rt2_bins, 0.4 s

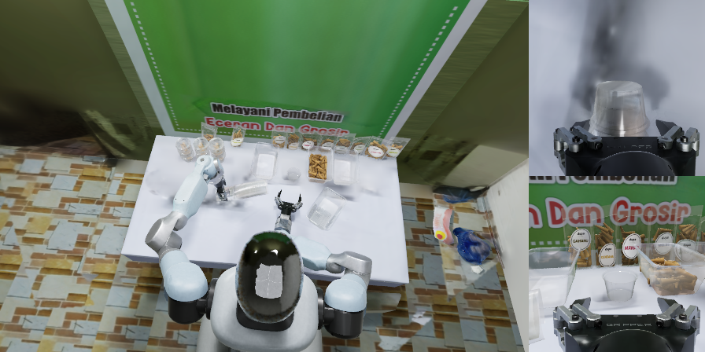R 584 -92 63, 96 -15 -25, -15 -99 0, 92. L 563 235 27, 5 -20 -98, 97 24 0, 91. Camera -90 11 1477, 47 2 -88, 8 -100 2

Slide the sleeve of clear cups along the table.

0 128 128 128 128 128 128 28 128 128 128 128 128 129 44
